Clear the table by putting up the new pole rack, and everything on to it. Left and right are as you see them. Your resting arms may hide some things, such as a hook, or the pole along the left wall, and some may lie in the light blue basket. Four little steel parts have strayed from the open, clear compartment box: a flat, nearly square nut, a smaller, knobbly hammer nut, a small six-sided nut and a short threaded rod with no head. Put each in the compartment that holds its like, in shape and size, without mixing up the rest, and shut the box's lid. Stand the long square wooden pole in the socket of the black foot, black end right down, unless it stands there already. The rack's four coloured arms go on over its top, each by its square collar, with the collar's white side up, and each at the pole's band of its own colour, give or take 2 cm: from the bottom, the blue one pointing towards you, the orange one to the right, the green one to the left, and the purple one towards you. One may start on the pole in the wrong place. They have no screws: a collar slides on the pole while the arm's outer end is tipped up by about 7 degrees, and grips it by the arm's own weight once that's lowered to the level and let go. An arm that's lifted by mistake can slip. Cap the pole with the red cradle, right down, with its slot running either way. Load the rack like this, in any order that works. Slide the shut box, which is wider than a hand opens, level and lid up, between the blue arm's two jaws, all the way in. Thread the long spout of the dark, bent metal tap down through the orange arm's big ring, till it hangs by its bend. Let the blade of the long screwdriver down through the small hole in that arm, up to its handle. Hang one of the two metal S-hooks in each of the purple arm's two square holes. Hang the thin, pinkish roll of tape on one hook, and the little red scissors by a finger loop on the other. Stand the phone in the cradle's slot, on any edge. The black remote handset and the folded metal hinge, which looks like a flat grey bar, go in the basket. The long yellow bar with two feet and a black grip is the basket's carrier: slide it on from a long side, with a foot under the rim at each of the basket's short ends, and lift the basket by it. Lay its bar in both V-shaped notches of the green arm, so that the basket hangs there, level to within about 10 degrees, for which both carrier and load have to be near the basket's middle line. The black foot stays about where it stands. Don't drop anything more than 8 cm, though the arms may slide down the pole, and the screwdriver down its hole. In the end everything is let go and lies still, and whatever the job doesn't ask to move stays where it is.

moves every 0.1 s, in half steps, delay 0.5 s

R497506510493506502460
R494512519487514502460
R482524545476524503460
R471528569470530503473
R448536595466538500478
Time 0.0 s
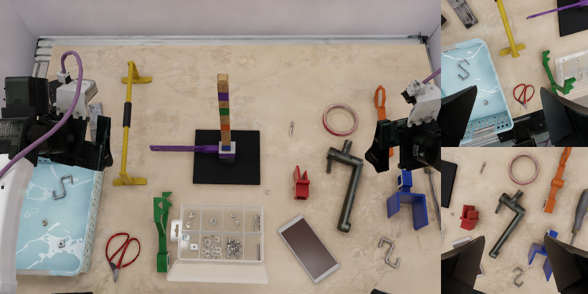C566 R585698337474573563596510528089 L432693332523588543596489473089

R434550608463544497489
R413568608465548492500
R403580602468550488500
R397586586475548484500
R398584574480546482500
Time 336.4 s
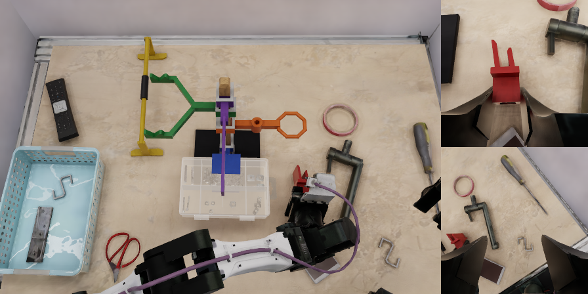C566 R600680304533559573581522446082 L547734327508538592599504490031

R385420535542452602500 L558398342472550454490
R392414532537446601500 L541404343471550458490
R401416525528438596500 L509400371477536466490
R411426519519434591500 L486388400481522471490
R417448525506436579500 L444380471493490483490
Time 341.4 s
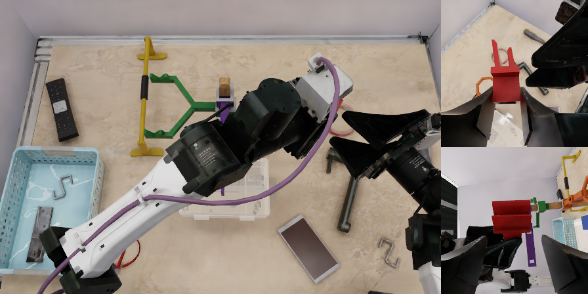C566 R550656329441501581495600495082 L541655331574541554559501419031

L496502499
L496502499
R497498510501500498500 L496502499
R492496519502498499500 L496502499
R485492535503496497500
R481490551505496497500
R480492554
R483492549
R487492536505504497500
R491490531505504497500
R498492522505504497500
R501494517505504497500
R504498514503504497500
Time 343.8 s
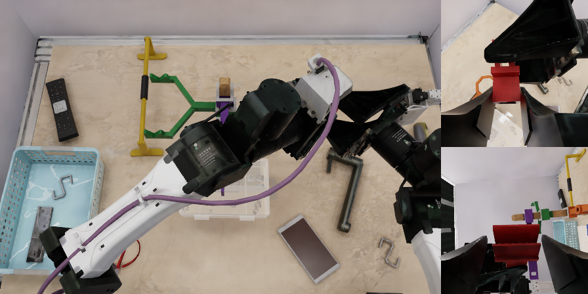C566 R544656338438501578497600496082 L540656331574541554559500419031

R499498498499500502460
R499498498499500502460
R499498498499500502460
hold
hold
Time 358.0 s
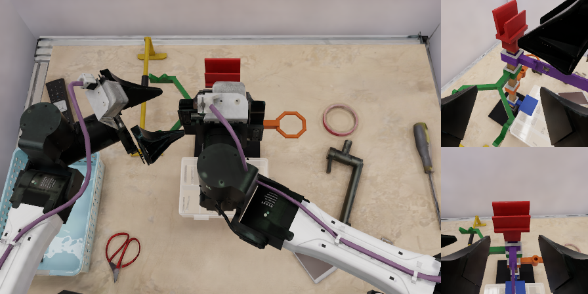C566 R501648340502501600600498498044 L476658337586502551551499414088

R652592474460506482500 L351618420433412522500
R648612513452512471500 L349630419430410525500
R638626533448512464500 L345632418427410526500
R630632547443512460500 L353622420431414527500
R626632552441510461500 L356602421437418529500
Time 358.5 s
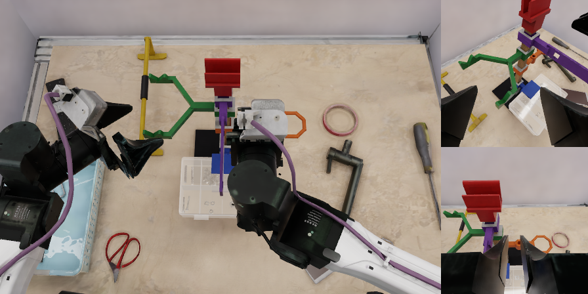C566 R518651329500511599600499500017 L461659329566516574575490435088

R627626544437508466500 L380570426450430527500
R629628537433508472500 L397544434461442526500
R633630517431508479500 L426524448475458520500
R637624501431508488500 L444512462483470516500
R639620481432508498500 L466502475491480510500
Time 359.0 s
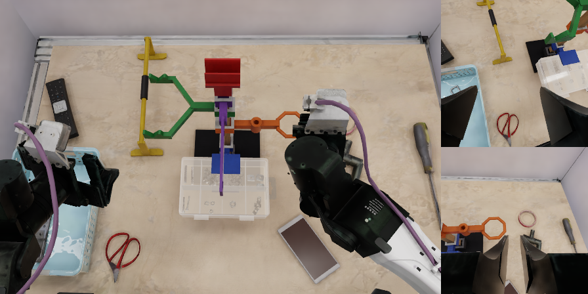C566 R549670336519536592597480488017 L435679317520553582598488484088

R638616466431510507500 L477494485496488507500
R630614441434512520500 L486490490499492504500
R621614424435514529500 L490490493501492502500
R600616396434518541500 L492490493501494502500
R583616377433522551500 L491490495503494503500
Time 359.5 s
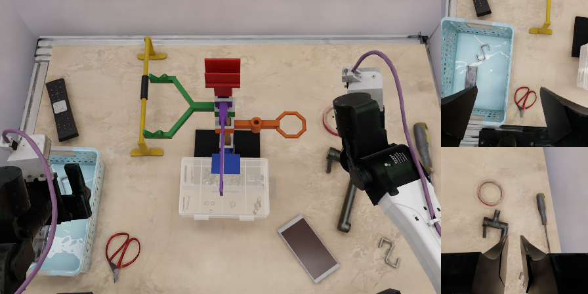C566 R578691342536563569592463486017 L423685309494568574600499509088

R550620354428528558500 L495492496
R525618339425532563500 L496494499
R489608334425534563500 L498496499
R466592335425536563500
R447566355433532555500
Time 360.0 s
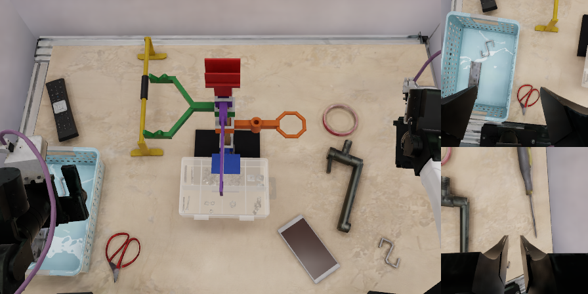C566 R606710330533588534594472481017 L422685308492568573599500511088

R440544373439530549500
R445520406454524536500
R455506428463520526500
R467496450474516517500
R474492463481512513500
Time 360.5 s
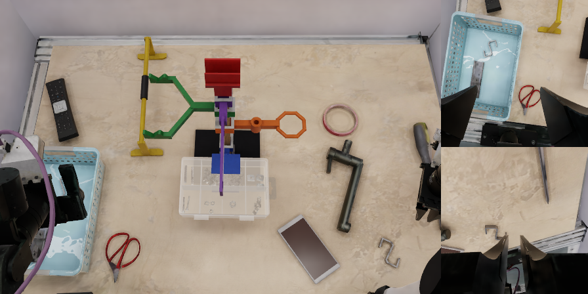C566 R610731303504599489594492467017 L421684308490568573599501513088

R478490468484510512500
R479490471484510512500
R481490471484510510500
R481490471484510510500
R484492476487508509500
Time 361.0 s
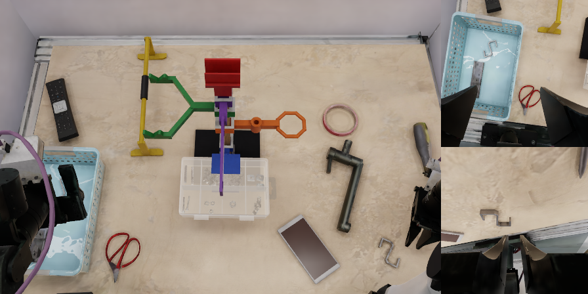C566 R606735294492596474592498461017 L421684308490567573599501513088

R487492481489504507500
R491494489494502505500
R495496494
hold
hold
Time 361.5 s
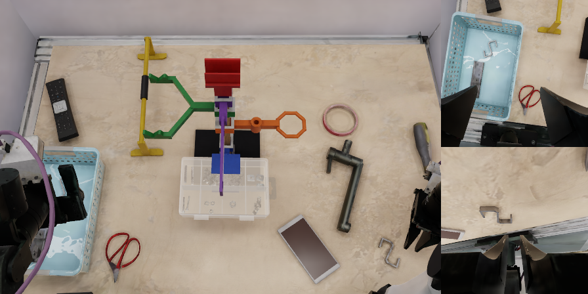C566 R604734292488595471591498458017 L421684308490567573599501513088

hold
hold
R503512503
R505522506505500497500
R501542502
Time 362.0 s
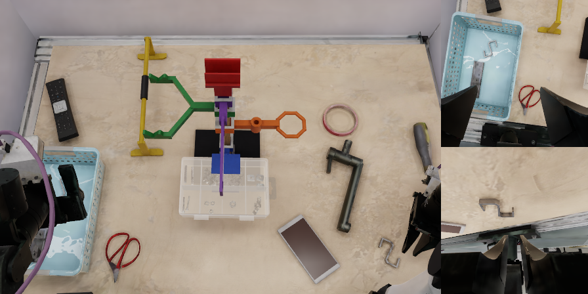C566 R603733290485594468590499457017 L421684308490567573599501513088

R501560502505498497500
R500566500
R502566501505498497500
R501552502505498497500
R503540503505498497500
R506528508505498497500
R505518510505498497500
R507512511505498497500
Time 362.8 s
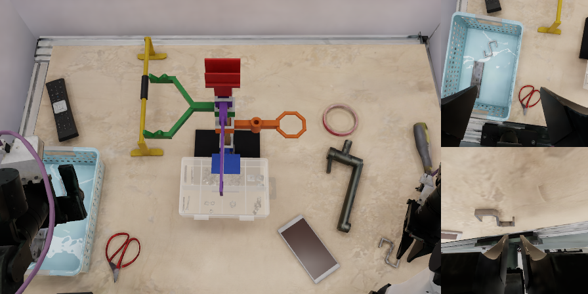C566 R601741287484593466590500457017 L421684308490567573599501513088

R506510508505498497500
R504508507
R504508507
R505506506
R503504505
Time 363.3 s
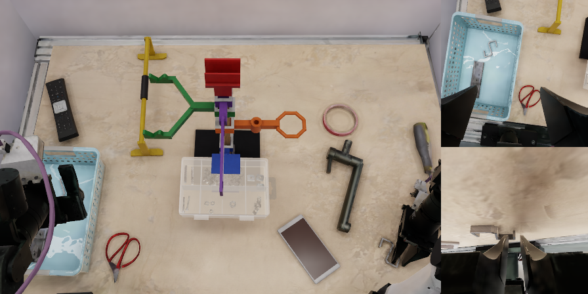C566 R601745286484593467590500457017 L421684308490567573599501513088

hold
hold
hold
hold
hold
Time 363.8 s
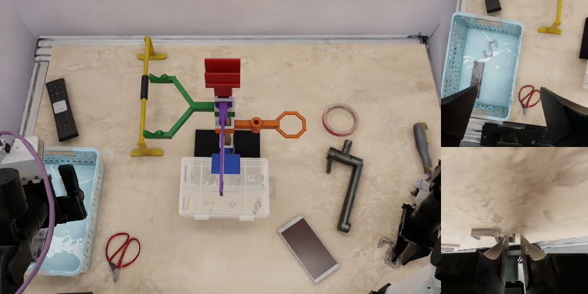C566 R601746287485594468590499457017 L421684308490567573599501513088

R501500498500500500483
R501500498500500500483
R499500498500500500490
hold
hold
hold
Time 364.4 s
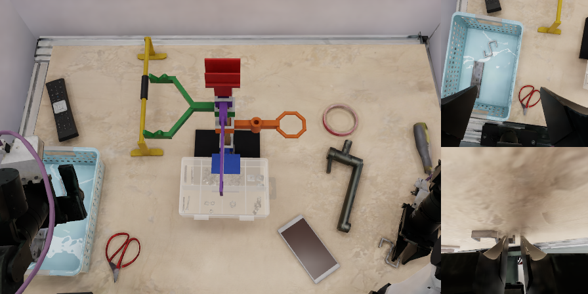C566 R602747287486594469590499457011 L421684308490567573599501513088

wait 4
R497484495498500501498
R494470492495500503498
R497444503504502495498
R499418518510502488498
R493416565541500468498
R485426606564498452498
R460434628583496452498
R447438636595500455498
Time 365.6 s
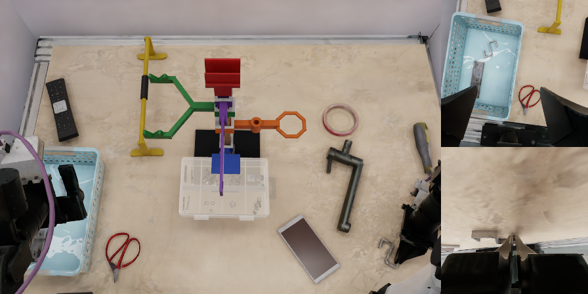C566 R601746286484593467590500457003 L421684308490567573599501513088

R431430632601504470498
R422416633606506482498
R409396623611506498498
R399378616614506511498
R388360596612504529498
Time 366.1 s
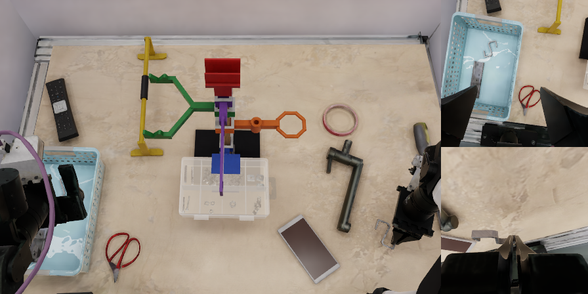C566 R594733300505600501593495464003 L421684308490567573599501513088

R381342583610502543498
R377326576604500556498
R372314572602496564498
R367310575592494569498
R363310574587492572498
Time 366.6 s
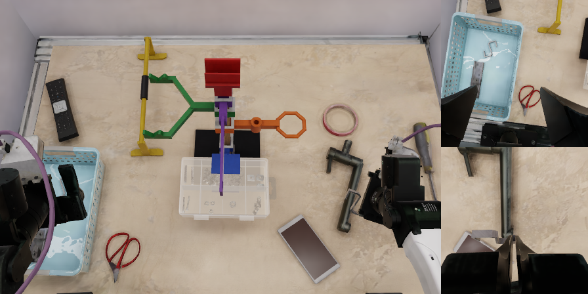C566 R574720314505582557595513473003 L421684308490567573599501513088

R367316575576490573498
R371322574571490571498
R389346565556492565498
R399360551549492561498
R419370534542494554498
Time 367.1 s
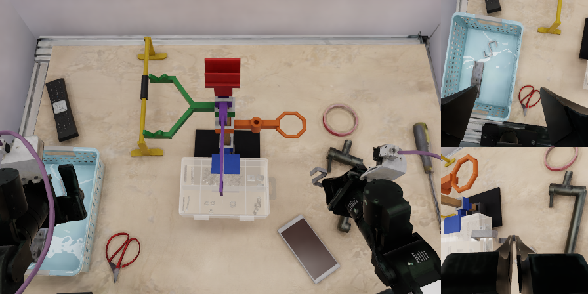C566 R549697322477542588587549499003 L421684308490567573599501513088

R432366524541494552498
R445376517536496546498
R452388513533498543498
R455396512530498540498
R455404510528500538498
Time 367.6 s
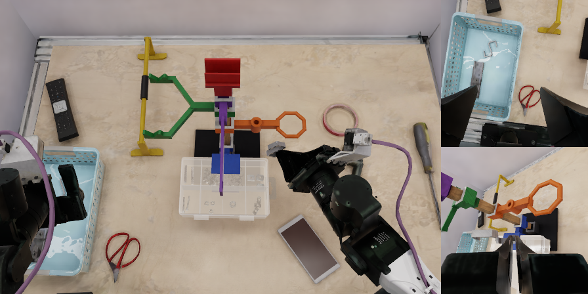C566 R526686332461516591570569518003 L421684308490567573599501513088

R457418510526502533498
R455430510522502530498
R460440509520502525498
R466446509516504522498
R479440508515504521498
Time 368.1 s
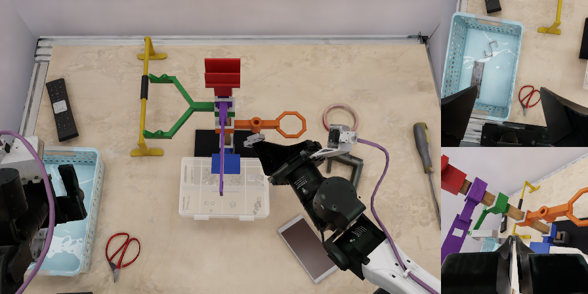C566 R516680333455503589559576528003 L421684308490567573599501513088

R489432507516504522498
R498426508516504522498
R498426508516504522498
R498430508515504519498
R498432508515504519498
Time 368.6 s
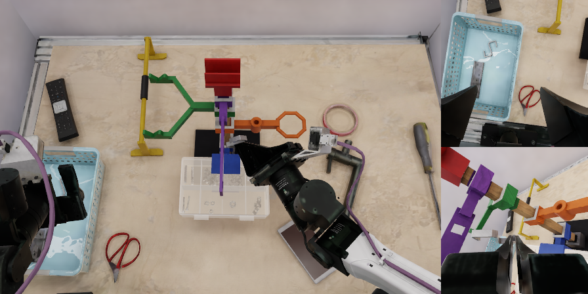C566 R508683333453500588557577530003 L421684308490567573599501513088

R498434506513504519498
R497448503512502516498
R498470501508500509498
R500490500
hold
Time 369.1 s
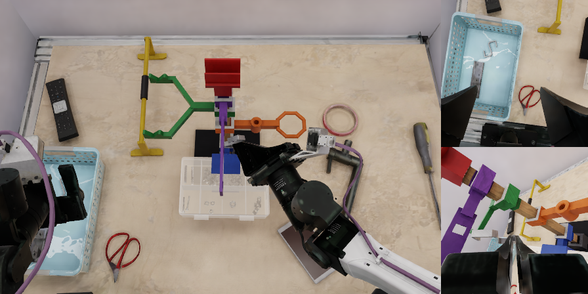C566 R508681334455497589555577531003 L421684308490567573599501513088

R500506500
R500508500
R498506499
R500506500
R499506502
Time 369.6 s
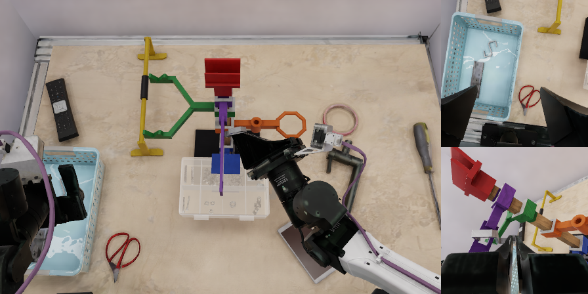C566 R508673334456488589550579535003 L421684308490567573599501513088

R499506502
R500506500
R498506499
R498504499
R498504499
R494508500
R489510501497500497498
R491510502
R494504500
R498496499
R498496499
R498496499
R498496499
R498496499
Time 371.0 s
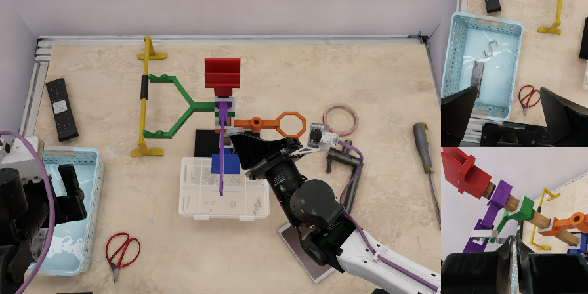C566 R507676335456491589551579534003 L421684308490567573599501513088

hold
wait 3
R498502501
R493504502
R489506501
R485506502
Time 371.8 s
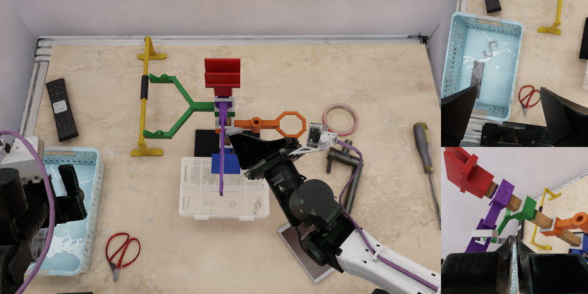C566 R506675334455490589551579534003 L421684308490567573599501513088

R485504502
R485500502505502504498
R487504500
R489504501505502504498
R496500501
hold
R504496501
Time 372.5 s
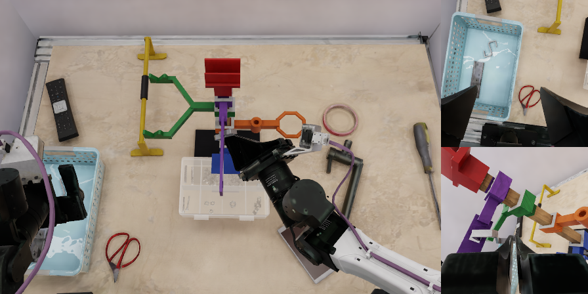C566 R503678334455493589552579533003 L421684308490567573599501513088

R504496501
R504496501
hold
R502502499
R502506499
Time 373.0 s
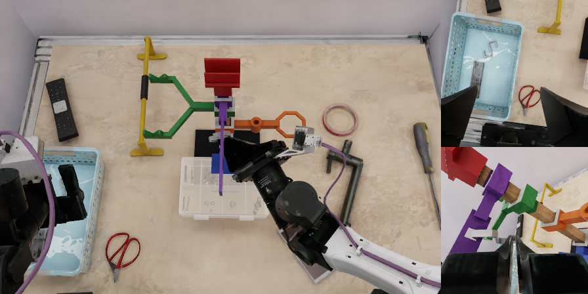C566 R501679335455492589551579534003 L421684308490567573599501513088

R502506499
R501506498
R501506498
R501506498
R501504498
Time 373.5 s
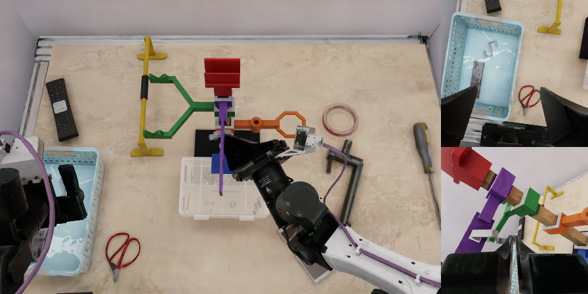C566 R501677335456490589551579535003 L421684308490567573599501513088

hold
hold
hold
R500498500500500500515
R500498500500500500515
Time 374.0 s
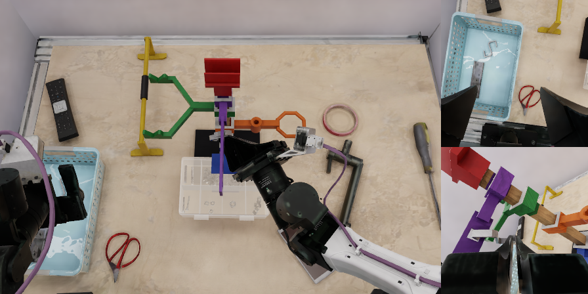C566 R502678335456490589551579534003 L421684308490567573599501513088

R500498500500500500513
hold
hold
hold
hold
R509502490499500498500
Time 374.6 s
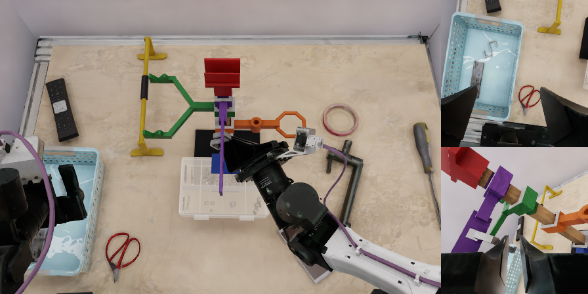C566 R502678335456490589551579534017 L421684308490567573599501513088

R518504482
R537502461
R552498445497500497500
R550492444498500499500
R543488454
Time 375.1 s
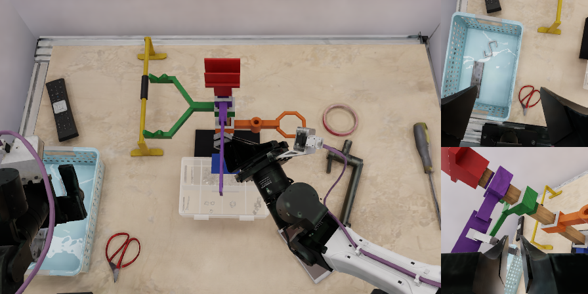C566 R502678335456490589551579534017 L421684308490567573599501513088

R523504478
R509524492494502492500
R500532500494502492500
R498530499494500492500
R498526501496500493500
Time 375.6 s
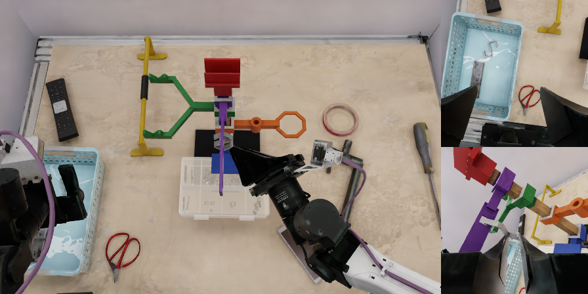C566 R510674326455487588549579536017 L421684308490567573599501513088

R498522501495500494500
R498520501495500494500
R498516501
R499510502
R500504500
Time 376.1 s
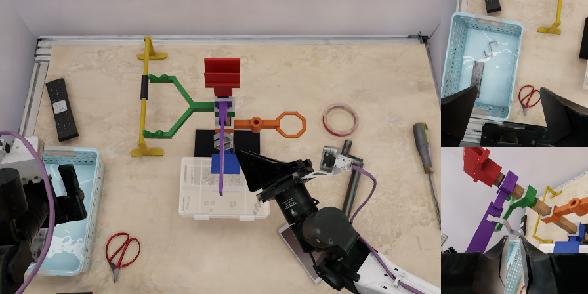C566 R511674324456488589549579536017 L421684308490567573599501513088

hold
hold
hold
hold
L498504512498500499460
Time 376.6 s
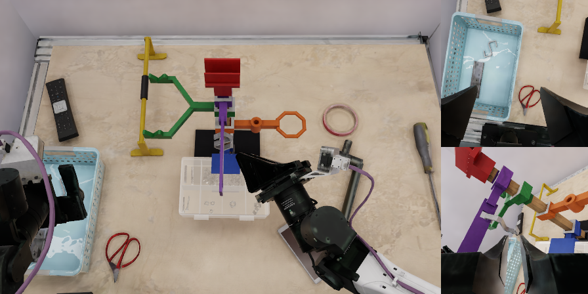C566 R511677324455491589551579534017 L421684308490567573599501513088

L496508522498498499460
L489524545496496499460
L480538565494494498467
L468566584489490497471
L461584597487490496484
L452606596485488495500
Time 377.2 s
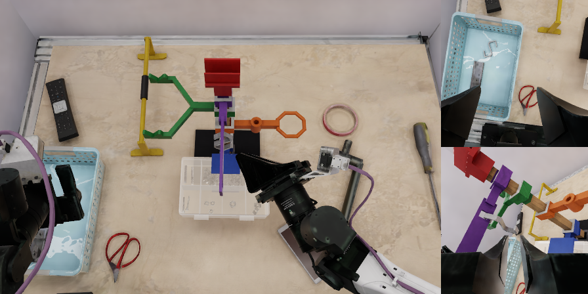C566 R511677324455491589552579534017 L421684308490567573599501513050

L447620595483488495500
L446624576485488495500
L448622564485490493500
L456606541489492495500
L464590529491494495500
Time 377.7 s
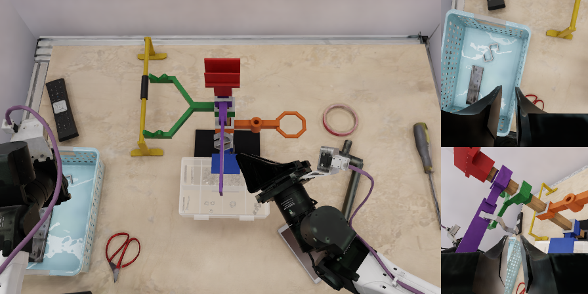C566 R511677324455491589552579534017 L415699322487577563598501520017

L476564516495496496500
L483548509494498498500
L488526505
L493514502
L496506499
